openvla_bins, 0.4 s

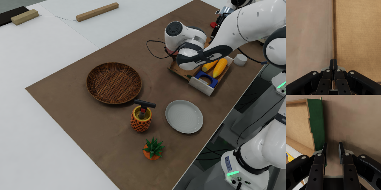R 464 -371 1288, -45 85 27, 40 -7 91, 24. L 190 -211 1111, 18 18 97, 77 58 -25, 3. Camera 761, 13 -60 -79

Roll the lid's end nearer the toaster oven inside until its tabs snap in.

111 137 115 124 125 130 81 128 128 128 128 128 128 0
